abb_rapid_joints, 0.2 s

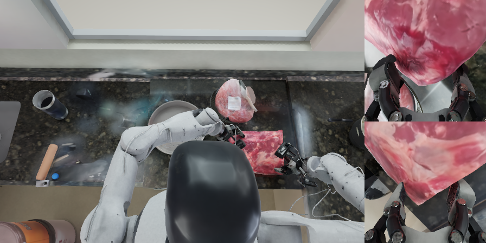R joints -77 22 40 -109 -20 -33 10, 267 -418 67, 22 42 -88, 74 -67 -13, 72. L joints 7 -95 12 -58 83 -38 12, 382 -213 66, -12 -64 -76, -54 68 -50, 88. Camera 68 30 1164, 35 1 -94, 1 -100 -1
T_ROB_R: MoveAbsJ [-77.1,22.5,40.0,-109.5,-19.6,-32.9,9.6], vmax, fine, tool0;
T_ROB_R: g_MoveTo 72.2;
T_ROB_L: MoveAbsJ [7.2,-94.6,12.4,-58.2,82.9,-38.3,12.3], vmax, fine, tool0;
T_ROB_L: g_MoveTo 87.5;

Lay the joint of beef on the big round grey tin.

T_ROB_R: MoveAbsJ [-76.2,21.8,42.6,-111.7,-17.1,-34.0,11.1], vmax, fine, tool0;
T_ROB_R: g_MoveTo 68.9;
T_ROB_L: MoveAbsJ [6.5,-93.3,10.2,-61.2,81.3,-37.7,12.9], vmax, fine, tool0;
T_ROB_L: g_MoveTo 81.6;
